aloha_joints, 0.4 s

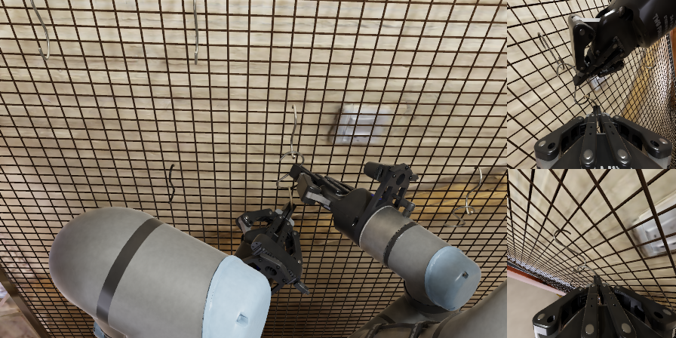R joints -55 -107 -150 55 95 44, 469 -101 1282, 70 60 -37, 25 -70 -67, 4. L joints -119 -131 -139 74 90 24, 433 -88 1214, 85 -46 -27, -53 -75 -40, 4. Camera 9 10 2234, 44 -4 -90, -2 -100 3
[-2.072, -2.287, -2.422, 1.297, 1.575, 0.422, 0.05, -0.956, -1.862, -2.619, 0.957, 1.661, 0.766, 0.04]

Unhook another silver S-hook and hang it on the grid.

[-1.987, -2.191, -2.537, 1.236, 1.446, 0.414, 0.00, -0.956, -1.862, -2.619, 0.957, 1.661, 0.766, 0.00]
